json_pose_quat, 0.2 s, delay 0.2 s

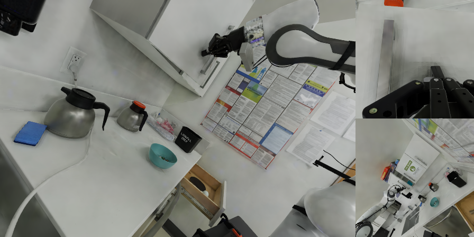R 564 242 583, 79 10 -60, -15 99 -3, 1. Camera 73 659 381, 70 -70 -15, -54 -65 53
{"arm": {"position": [0.564, 0.242, 0.583], "rotation": [0.447, -0.074, 0.891, 0.019], "gripper": 0.001}}

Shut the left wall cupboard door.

{"arm": {"position": [0.617, 0.260, 0.570], "rotation": [0.437, -0.159, 0.882, 0.079], "gripper": 0.000}}
